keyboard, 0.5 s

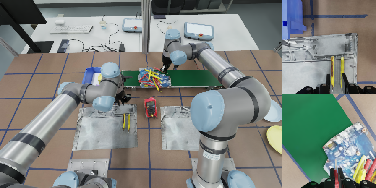R 162 796 638, 0 100 0, -57 0 -82, 10. L -131 754 367, 1 100 -1, 100 -1 1, 22. Camera 930, -1 87 50, 100 1 0

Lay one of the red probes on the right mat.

R> d9 r10 s136 e20 x10 L> d69 w96 e4 x1
